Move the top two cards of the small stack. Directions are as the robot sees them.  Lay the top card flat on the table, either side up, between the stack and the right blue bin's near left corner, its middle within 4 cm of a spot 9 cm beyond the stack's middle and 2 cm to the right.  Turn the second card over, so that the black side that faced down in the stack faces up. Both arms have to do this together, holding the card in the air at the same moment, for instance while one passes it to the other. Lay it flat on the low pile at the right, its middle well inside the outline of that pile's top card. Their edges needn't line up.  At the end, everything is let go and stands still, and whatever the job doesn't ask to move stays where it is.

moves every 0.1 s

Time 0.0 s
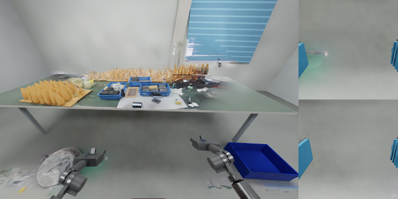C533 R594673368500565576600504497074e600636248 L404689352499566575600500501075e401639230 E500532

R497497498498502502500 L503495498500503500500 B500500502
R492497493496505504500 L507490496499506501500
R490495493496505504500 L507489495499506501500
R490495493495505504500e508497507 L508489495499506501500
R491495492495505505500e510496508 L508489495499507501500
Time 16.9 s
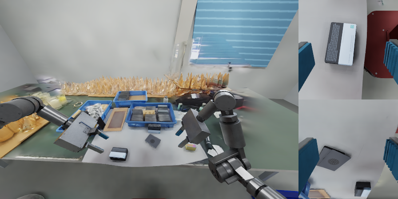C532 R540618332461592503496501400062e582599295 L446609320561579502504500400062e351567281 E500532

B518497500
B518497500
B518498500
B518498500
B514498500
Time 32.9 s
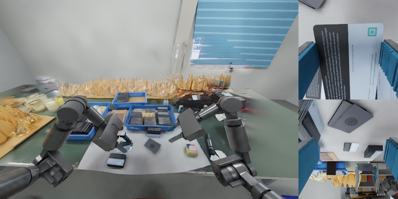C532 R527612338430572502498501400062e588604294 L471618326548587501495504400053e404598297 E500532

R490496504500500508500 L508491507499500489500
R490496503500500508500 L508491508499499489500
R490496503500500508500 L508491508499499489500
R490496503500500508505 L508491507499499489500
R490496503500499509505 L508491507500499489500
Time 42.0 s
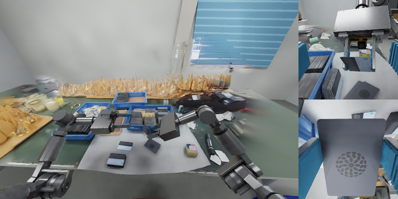C532 R500615342423563509481492402053e592603294 L475592346600500504504500400071e400613283 E500532

R505512496497504483490
R505512496497503483490e479486509
R505512496497503483490e475486508
R504512495496504483490
R505511495497504483490
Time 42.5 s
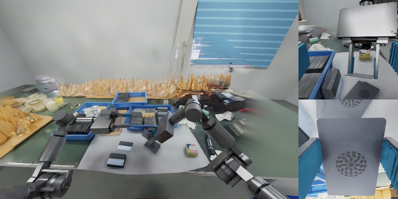C532 R503622339447584509472493404053e582594299 L475592346600500504504500400071e400613283 E500532

R505511495497503483490
R506512495497504483490
R505511496497504484490
R502506498498502490490
R502505497498501491490
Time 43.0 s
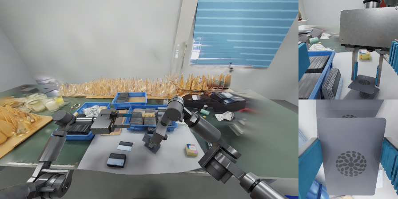C532 R505627337472596507464497407053e570587300 L475592346600500504504500400071e400613283 E500532

R503507496498502489490
R501507495498502490490
R503508495500502493490
R503505497500502496490
R501501499
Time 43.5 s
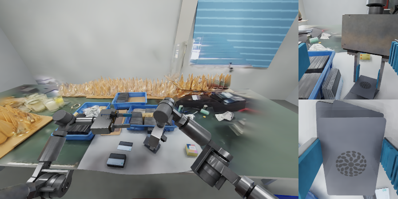C532 R507631336484598507461501408053e562587297 L475592346600500504504500400071e400613283 E500532

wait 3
R501503500
R501506500500500498490
R500506499
R500505499500501499490
R500504500
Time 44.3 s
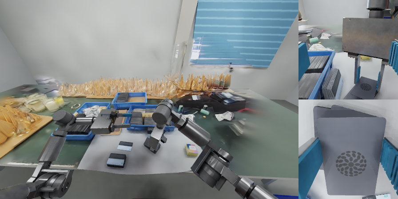C532 R507633336486599507460501408053e562587297 L475592346600500504504500400071e400613283 E500532

R500504500500500499490
R500504500500500498490e502496502
R500504500
R500503500500501499490
R500504500
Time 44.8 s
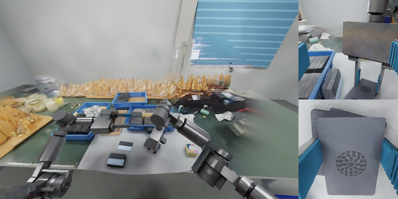C532 R507635335489599507459502409053e562586297 L475592346600500504504500400071e400613283 E500532

R500504500499501499490
R500503500499501498490
R500504499
R500504500500501498490
R500504500
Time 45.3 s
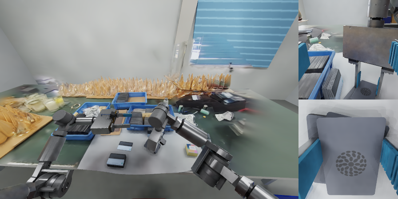C532 R508637335492599506458502409053e562586297 L475592346600500504504500400071e400613283 E500532

R500502500
hold
hold
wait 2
R500500500500500500514
R500500500500500500511
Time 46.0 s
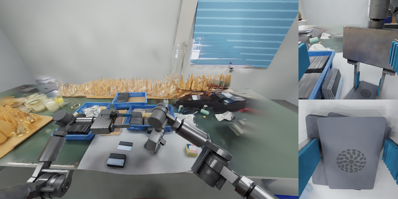C532 R508638335492599506458502409062e562586297 L475592346600500504504500400071e400613283 E500532

hold
hold
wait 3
R500494500501500502500
R501488500502500504500
R502486500502500505500
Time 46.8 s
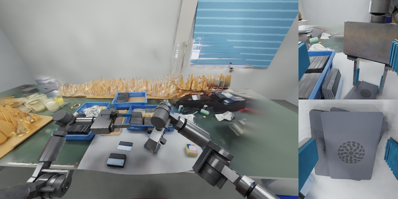C532 R507634335488599509458503409063e564587298 L475592346600500504504500400071e400613283 E500532

R502492500
R503493501501500503505
R505489500502500504505
R507488500503500504500
R507488501503500505500
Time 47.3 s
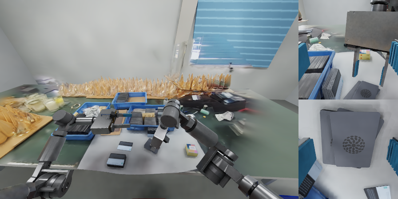C532 R509629335480597512458503409068e569589299 L475592346600500504504500400071e400613283 E500532

R506488501502500505500
R506487500502500505500
R504491500502500503500
R502497500
hold
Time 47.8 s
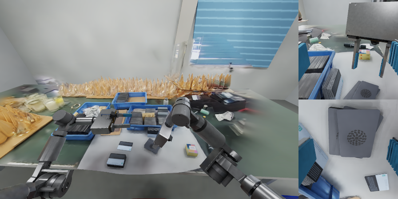C532 R511624336475596515458503409068e573591299 L475592346600500504504500400071e400613283 E500532

hold
hold
hold
hold
hold
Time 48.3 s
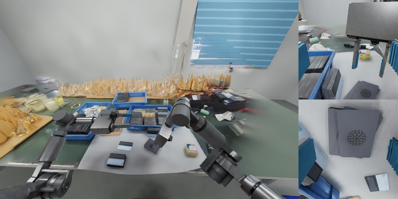C532 R511624336475596515458503409068e573591299 L475592346600500504504500400071e400613283 E500532

hold
hold
hold
hold
hold
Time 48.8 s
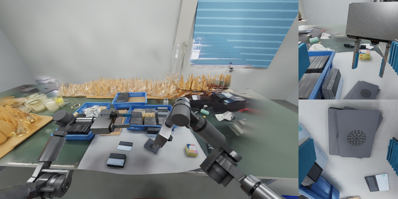C532 R511624336475596515458503409068e573591299 L475592346600500504504500400071e400613283 E500532

hold
hold
hold
hold
hold
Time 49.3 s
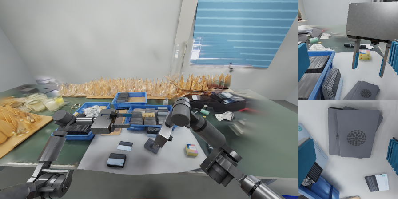C532 R511624336475596515458503409068e573591299 L475592346600500504504500400071e400613283 E500532

done
